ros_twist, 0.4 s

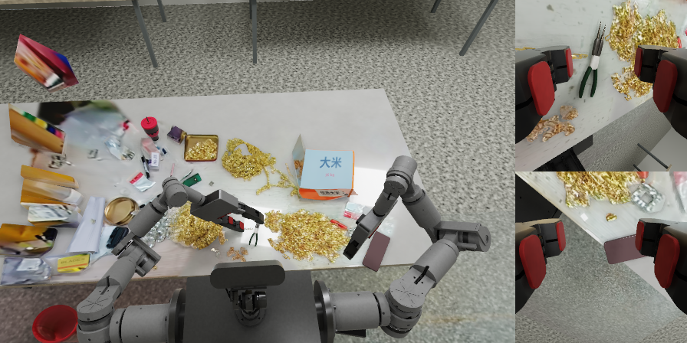R 300 -444 149, -1 -2 -100, 65 -76 1, 106. L 458 -7 56, -2 -62 -78, -4 -78 62, 103. Camera -147 -10 1380, 56 -3 -83, -6 -100 0

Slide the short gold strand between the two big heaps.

right_twist: {linear: {x: 0.000, y: 0.000, z: 0.000}, angular: {x: 0.00, y: 0.00, z: 0.00}}
right_gripper: {position: 0.106}
left_twist: {linear: {x: -0.009, y: 0.006, z: 0.034}, angular: {x: -0.01, y: 0.00, z: 0.00}}
left_gripper: {position: 0.106}
